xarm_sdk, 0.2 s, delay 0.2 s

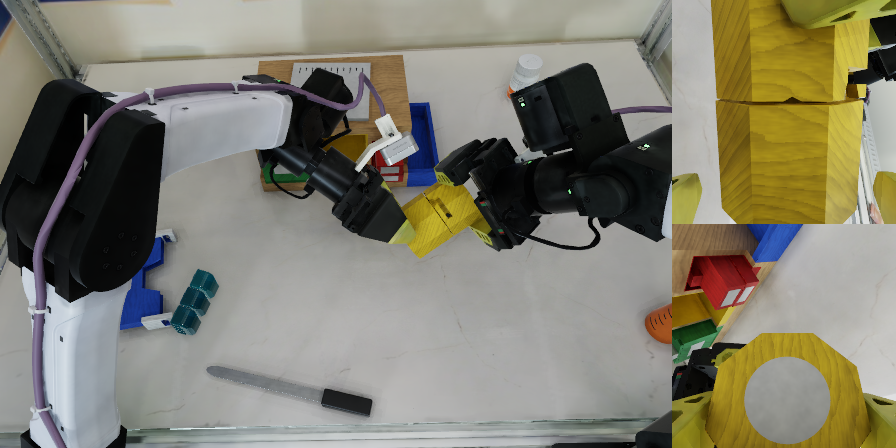R 300 -121 134, 45 42 -78, -56 -55 -62, 64. L 284 -50 106, -41 -79 -46, -74 -1 68, 86. Camera -41 14 619, 54 4 -84, -1 -100 -5
right.set_servo_cartesian([299.9, -121.4, 134.5, -141.6, -0.8, -45.8])
right.set_gripper_position(585)
left.set_servo_cartesian([284.0, -49.8, 106.2, 124.0, -35.2, -48.9])
left.set_gripper_position(792)

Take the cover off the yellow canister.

right.set_servo_cartesian([299.9, -121.4, 133.9, -141.7, -0.8, -45.8])
right.set_gripper_position(208)
left.set_servo_cartesian([281.2, -57.8, 104.3, 123.4, -36.2, -48.7])
left.set_gripper_position(802)
